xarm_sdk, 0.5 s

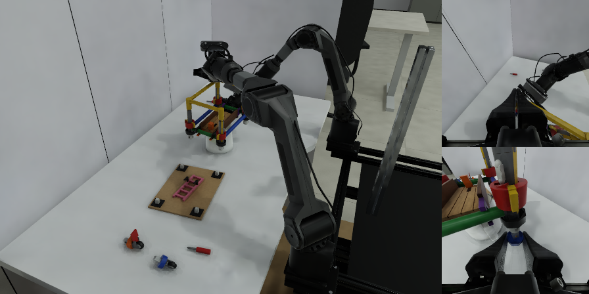R 420 -158 54, 42 78 -46, 88 -48 -1, 28. L 421 -138 229, 36 -80 -47, -91 -40 -1, 0. Camera -31 842 643, 34 -77 -55, -91 -41 0
right.set_servo_cartesian([419.9, -158.3, 53.7, -178.7, -62.6, 59.9])
right.set_gripper_position(235)
left.set_servo_cartesian([420.5, -138.4, 229.0, -179.0, -61.9, -67.0])
left.set_gripper_position(0)

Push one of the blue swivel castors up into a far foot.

right.set_servo_cartesian([419.9, -157.5, 35.4, -177.8, -63.2, 59.3])
right.set_gripper_position(142)
left.set_servo_cartesian([419.9, -138.8, 226.3, -179.8, -60.4, -66.9])
